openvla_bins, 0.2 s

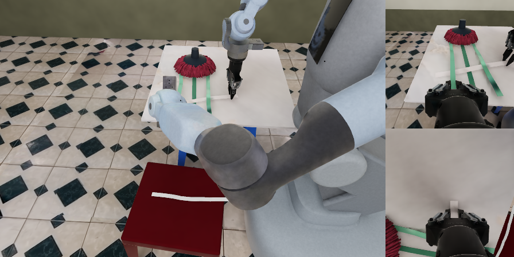R 160 -136 1110, -2 72 69, 18 68 -71, 20. L -60 -83 1024, 3 -7 100, 100 3 -3, 15. Camera 692, 0 -72 -70

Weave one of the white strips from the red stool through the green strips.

128 124 131 128 147 141 22 128 135 133 127 129 127 0
